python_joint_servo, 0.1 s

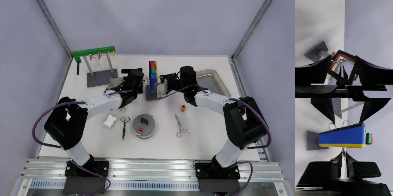R joints 24 100 57 20 -29 -80, 439 -49 162, 53 78 -34, 48 6 87, 10. L joints -36 100 62 3 -34 -109, 440 68 166, 88 5 -47, 47 0 88, 83. Camera -110 12 854, 52 2 -85, 2 -100 -1
right.servo_j([0.417, 1.751, 1.004, 0.348, -0.514, -1.399])
right.gripper.move(0.010)
left.servo_j([-0.637, 1.741, 1.091, 0.054, -0.594, -1.907])
left.gripper.move(0.083)

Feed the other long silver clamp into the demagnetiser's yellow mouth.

right.servo_j([0.415, 1.741, 1.001, 0.350, -0.516, -1.392])
right.gripper.move(0.000)
left.servo_j([-0.641, 1.762, 1.074, 0.098, -0.544, -1.937])
left.gripper.move(0.043)
